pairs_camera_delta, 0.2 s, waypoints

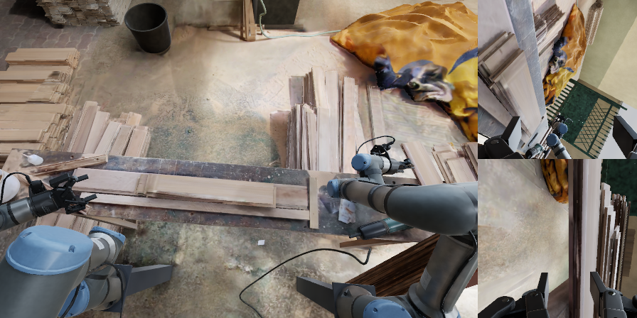R 779 45 1064, 91 10 40, 40 -42 -82, 42. L -526 98 825, 78 -33 53, 3 -83 -56, 87. Camera 1013, 0 -38 -92

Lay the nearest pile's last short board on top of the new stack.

R: position x=+5 y=+2 z=+0 rotation rx=+0.0 ry=+0.2 rz=+0.1 grip=+1 | L: position x=+0 y=+0 z=+0 rotation rx=+0.0 ry=+0.0 rz=-0.1 grip=+1
